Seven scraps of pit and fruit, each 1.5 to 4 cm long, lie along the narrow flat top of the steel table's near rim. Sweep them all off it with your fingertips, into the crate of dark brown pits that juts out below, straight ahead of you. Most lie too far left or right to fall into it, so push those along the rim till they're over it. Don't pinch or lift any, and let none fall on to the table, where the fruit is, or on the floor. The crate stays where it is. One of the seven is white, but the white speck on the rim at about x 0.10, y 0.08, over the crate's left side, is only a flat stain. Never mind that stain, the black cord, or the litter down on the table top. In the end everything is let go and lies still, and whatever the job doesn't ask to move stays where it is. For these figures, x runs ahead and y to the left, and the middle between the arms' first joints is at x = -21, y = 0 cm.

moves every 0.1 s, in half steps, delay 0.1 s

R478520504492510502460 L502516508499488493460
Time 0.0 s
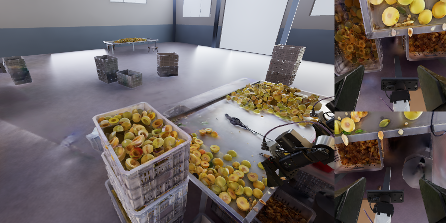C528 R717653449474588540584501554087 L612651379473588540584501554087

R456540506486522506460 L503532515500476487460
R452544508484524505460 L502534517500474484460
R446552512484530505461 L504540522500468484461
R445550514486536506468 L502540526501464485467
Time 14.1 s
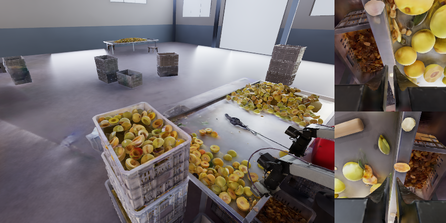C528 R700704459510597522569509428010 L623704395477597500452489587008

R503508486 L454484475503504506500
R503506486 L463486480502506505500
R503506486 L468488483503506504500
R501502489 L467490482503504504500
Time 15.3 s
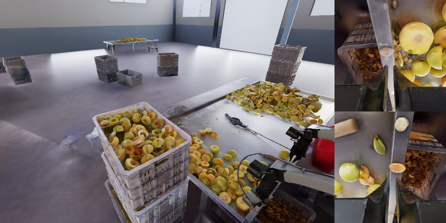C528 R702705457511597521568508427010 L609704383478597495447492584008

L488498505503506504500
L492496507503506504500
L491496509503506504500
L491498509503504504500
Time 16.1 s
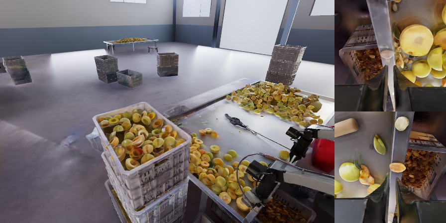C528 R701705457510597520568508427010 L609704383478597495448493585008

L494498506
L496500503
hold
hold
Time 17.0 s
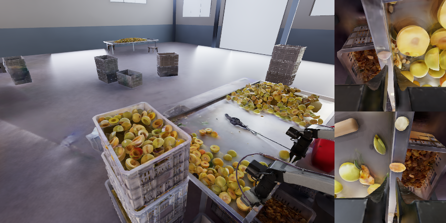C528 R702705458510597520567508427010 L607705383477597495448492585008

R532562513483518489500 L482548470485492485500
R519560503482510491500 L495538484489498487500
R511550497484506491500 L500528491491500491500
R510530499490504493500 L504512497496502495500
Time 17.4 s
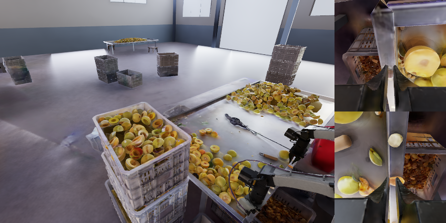C528 R705711460515598514562502422010 L604712378485598486443503582008

R508522498494504494500 L504504497
R508518498494504494500
R510518499496502495500
R510518499494502494500 L504500497
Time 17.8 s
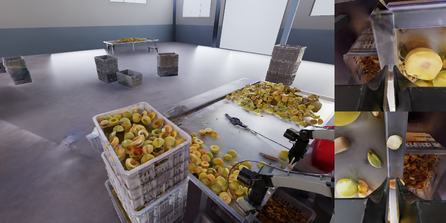C528 R705712460515598513562501421010 L604713378485598486444503583008

R508518498494502494500 L504500497
R508516498494502494500 L504500497
R508510498 L504500497
R500502496498496499500 L510500503499504497500
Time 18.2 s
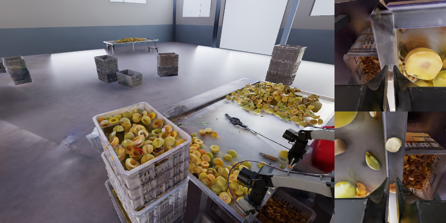C528 R705714459516598511561499421010 L604713378485598486444503583008

R493498492499492497500 L516500509499508497500
R482498483499486497500 L523500517499514497500
R471498478499480497500 L531500523499518497500
R458498468499474497500 L542500532499522497500
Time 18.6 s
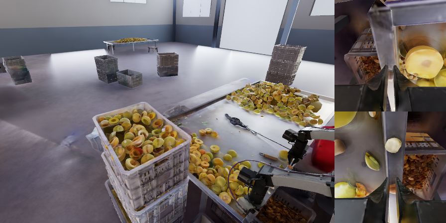C528 R705714459516598511562498422010 L605713379485598486447504585008

R452498463499470497500 L548500537499522497500
R449498459499472497500 L558500545501522498500
R449498459499474497500 L563500548500520500500
R452498458500478500500 L568500550502512501500
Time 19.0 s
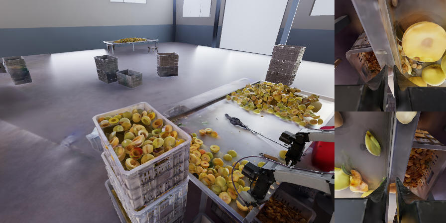C528 R696714453515598513572498430010 L614713387483598489461504592008

R452498458500482500500 L569500549504502502500
R457498457499474497500 L567500548508490502500
R461498454499466497500 L566500547508480502500
R465498451497456496500 L561500538506488501500
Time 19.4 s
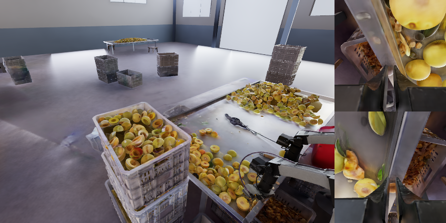C528 R689714448513598514578498437010 L623713394481598491465501594008

R469498452497448494500 L559500530504498500500
R473498449495442493500 L557502521501508498500
R475498450495440493500 L555502516501514498500
R477476458503448499500 L556502514499518497500
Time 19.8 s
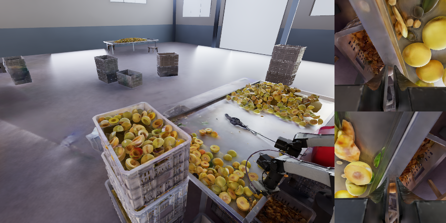C528 R684714441512598515590496456010 L632713399480598494468499595008

R480454466508456507500 L557502512499520497500
R501434510515482515500 L548478512507516499500
R524414549522504523500 L539458512515512501500
R541428572521520520500 L528442524520510502500
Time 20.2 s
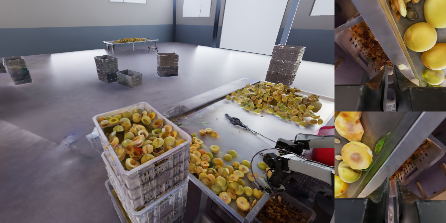C528 R681710438508598519595498470010 L640713402479598496478499597008

R549452581517528516500 L524430540523508503500
R541474572513524509500 L522432548521508502500
R540480569513524509500 L527460546512508499500
R543480571513526509500 L529486543499508497500
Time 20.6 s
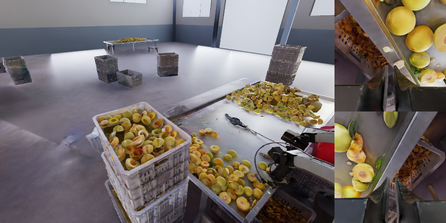C528 R691705449506597522589505454010 L642704409477597509483487598008

R544480574513528509500 L530506541491508495500
R550482572514530508500 L523516524488506496500
R548482571514530508500 L517512502491502495500
R547482569514528508500 L513502489493500496500
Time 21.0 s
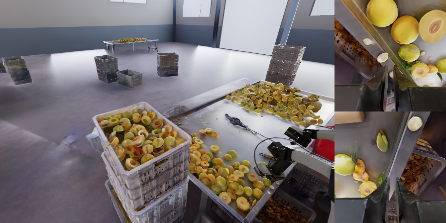C528 R701705458508597523580507440010 L645704417477597510487487598008

R530482555513520505500 L510498490
R524486549513516505500 L509498491
R519488544512514504500 L511500492
R523490546512514504500 L510500494
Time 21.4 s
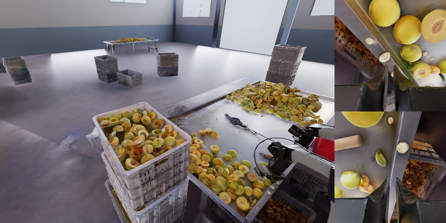C528 R708705464510597524572509431010 L645704416478597508487489599008

R522490544510514503500 L509500496
R515490540510510503500 L505500498
R509488534511508501500 L504500500
R506486535512506502500
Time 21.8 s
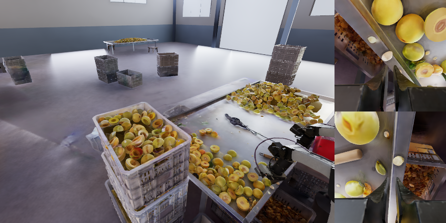C528 R713706467512597522566509426010 L646704415478597507488490599008

R506484535512506502500
R509486534511506501500
R509488534511508501500
R504486531511506501500
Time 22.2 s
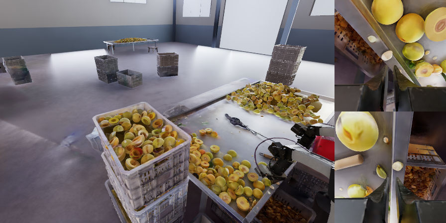C528 R715707469512597523564510424010 L646704415478597507487490599008

R498484529511502501500
R495482527511500501500
R496482525511500501500
R496482525511500501500
R496482525511500501500
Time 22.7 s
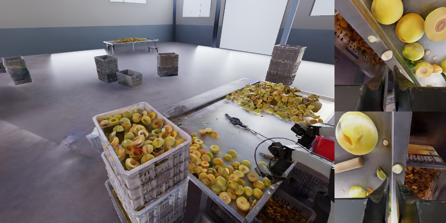C528 R716707469512597523563510423010 L646704415478597507487490599008

R498484521509500500500
R499490515507500499500
R501498507
hold
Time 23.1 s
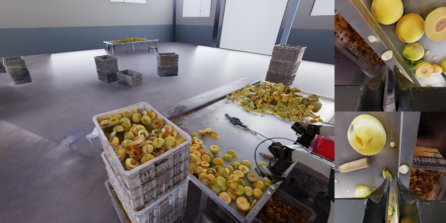C528 R715705472512596527562514423010 L646704415478597507487490599008

hold
hold
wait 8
R519514499494510499500 L483514498496494500500
R537528499488518498500 L467528494492488498500
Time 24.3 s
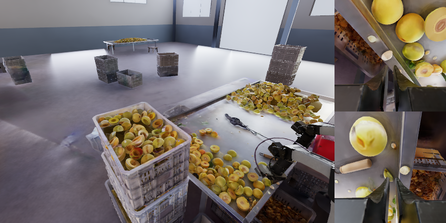C528 R715705473512595527562514423010 L646704415478597507487490599008

R544544494481522497500 L464542492488486498500
R539552487477524497500 L465548488485486499500
R521542482480516496500 L477538492489492499500
R510530478483512498500 L488530493491494500500
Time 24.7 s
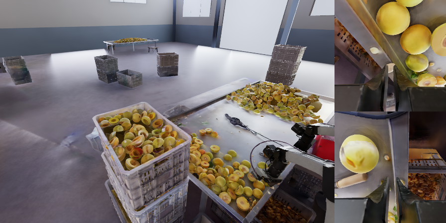C528 R721711474516597520555508417010 L643711414480598499482498598008

R505516478488508498500 L490514497
R505506478489506499500 L490508497
R505504478489504499500 L489504499
R507504479489502499500 L489502499
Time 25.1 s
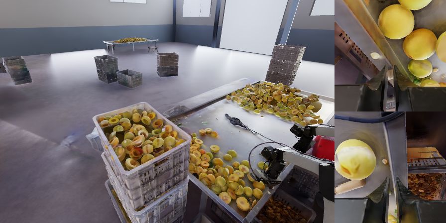C528 R721713474517597518552507415010 L643713414481598496482501598008

R505506478489502499500 L489502499
R505504478489502499500 L489502499
R506504480490502497500 L491502500
R504504484492502498500 L494502499
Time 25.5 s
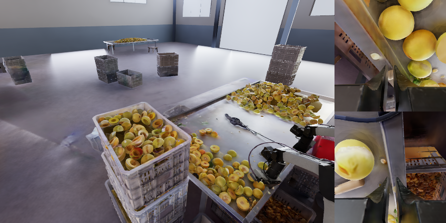C528 R721713473517597516552505415010 L642713414481598496481501598008

R497502485494500499500 L506502501502502501500
R490500485 L516500504
R478500481496498500500 L534500505500512500500
R469500477 L547502505500520500500
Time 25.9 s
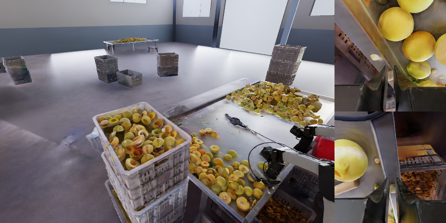C528 R722714471518598512550501414010 L642713414481598496480500598008

R457500466494496499500 L561500505500526500500
R451500460492494498500 L564500503497530501500
R447500451490494497500 L561502501497530501500
R443498446490492497500 L558500497497532501500
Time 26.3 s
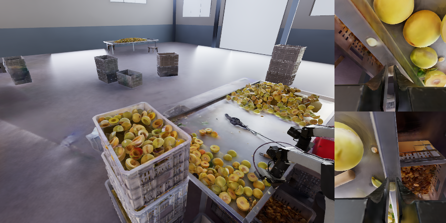C528 R716714467519598510553499415010 L651713415480598498490500600008

R443498449492482498500 L547480501506526501500
R447498455493472496500 L535456503513522500500
R446498457495466497500 L507432504522512501500
R444498456496462498500 L486406504531504501500
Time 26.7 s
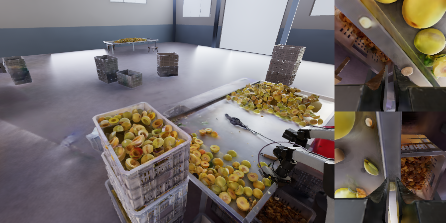C528 R707714460519598508560495420010 L657712415480598500500500600008

R457498466496468498500 L482412504529500502500
R462498468496472498500 L459428496520500502500
R464498469498474499500 L439448490511500501500
R461498467498474499500 L423450486507500499500
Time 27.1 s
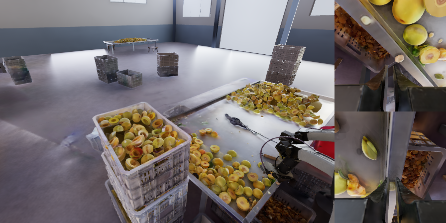C528 R700714455519598510570494429010 L653702416480597511498489599008

R468498471498478499500 L446450487507504499500
R466498470498482499500 L451444481509508500500
R466498470500484500500 L451440473509508500500
R460498465500484500500 L439436469510508499500
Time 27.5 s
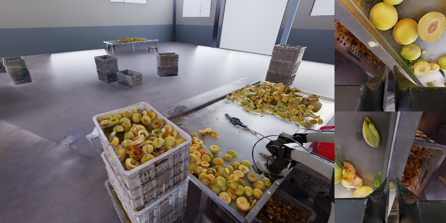C528 R694714450518598511576493435010 L641699415479597511494488599008

R465498472500488500500 L451442473507506499500
R473498474500482500500 L454444471507508499500
R479498475498476499500 L455446465506508501500
R477498472496468498500 L448440458509508500500
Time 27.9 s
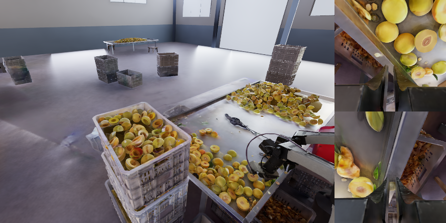C528 R690714447517598512580493440010 L630695412479597512491486599008

R482498474496470498500 L457444466508508502500
R481498472496468498500 L459442462510508503500
R483498473496464498500 L461442459508508502500
R480498466495460497500 L453440452510508503500
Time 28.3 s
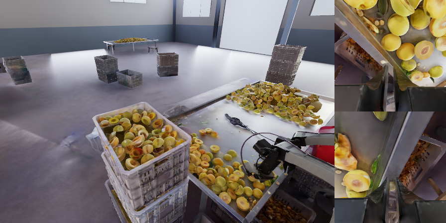C528 R687714443517598513586492450010 L620690406478597512489485598008

R483498473496466498500 L462444461509508505500
R483498473497466496500 L466444457509508505500
R484498471497464496500 L467444452509510505500
R481498467496458495500 L460440444509508505500
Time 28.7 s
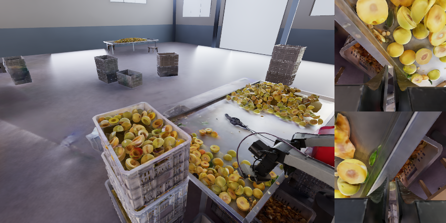C528 R685714440516598514592491461010 L612686400477597513487484598008

R486498475497466496500 L468446453508508507500
R488476480503468504500 L494456474508510507500
R484454483508472511500 L514466491507512504500
R460440476511482517500 L519470499507512504500
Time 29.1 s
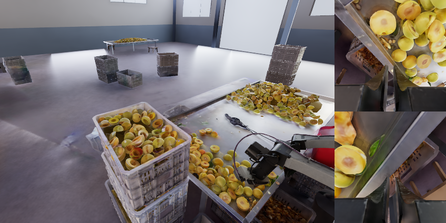C528 R682714436515598515596489474010 L604682394476596513485483597008

R438428471515496526500 L516472500507510504500
R427426472516506529500 L516472500507510504500
R441438482512508525500 L513474500507508504500
R446456482507512520500 L511482501505506503500
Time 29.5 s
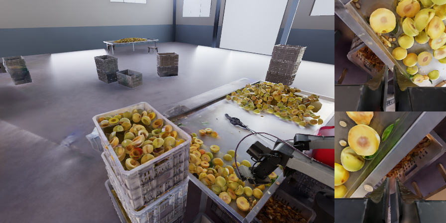C528 R675708432508598520597497477010 L606680393475596515488481598008

R451468481505514516500 L504492502
R451478478503514515500 L501502503
R452484476502510513500 L499504502
R458492482501510510500 L499504502
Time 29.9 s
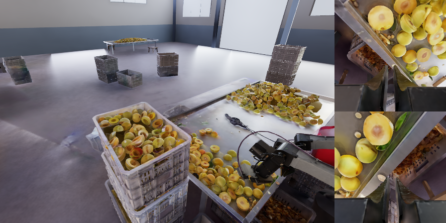C528 R669705430504597522596503471010 L607678393475595518490480597008

R465494485500508509500 L499504502
R468496487499506506500 L499504502
R468494487501506507500
R466492486500504509500
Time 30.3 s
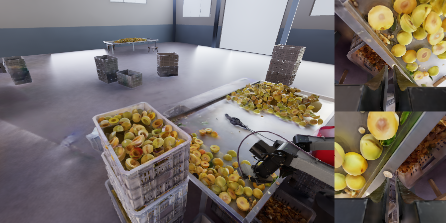C528 R666706428503598522594504466010 L607678393475595518490480597008

R467492485500504509500
R472492489501502507500
R475492491499500506500
R481492492 L500504500
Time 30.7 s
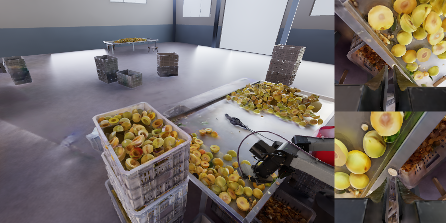C528 R663706427503598522593506464010 L607678393475595518491480597008

R483490493
R486490492
R485490494499498506500
R488492493
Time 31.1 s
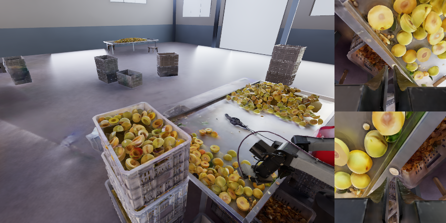C528 R663706427502598522593506463010 L607678393475595518491480597008

R489496494
R491496495
R495496497
R496498500
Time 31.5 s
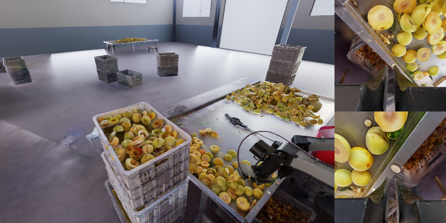C528 R662705426501598521593507464010 L607678393475595518491480597008

hold
hold
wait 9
R506512514499506497500 L500500500500500500540
R514526525497512494500 L498500499500500500540
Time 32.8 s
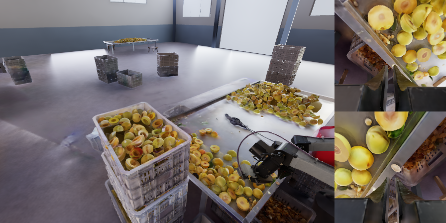C528 R662705426501598521593507464010 L607678394475595517490480597015

R515540526495512488500 L500500500500500500540
R516554525494514486500 L500500500500500500540
R514550517493510487500 L501500498500500500533
R510538510496506491500 L500500500500500500515
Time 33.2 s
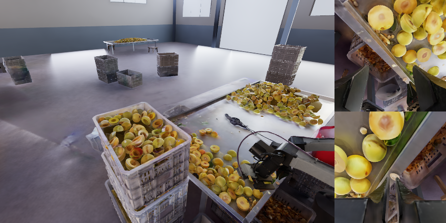C528 R663710428506598519591502460010 L607679394475595517490480597078

R509524509497504494500
R510518507498504495500
R511518506497504494500
R511516506498504495500
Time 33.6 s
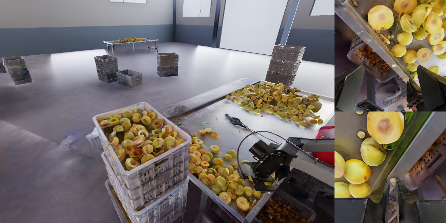C528 R663712429507598518591501459010 L607679394475595517490480597086

R511516506498504495500
R511514506498502495500
R505514496498498495500
R499510486498494495500
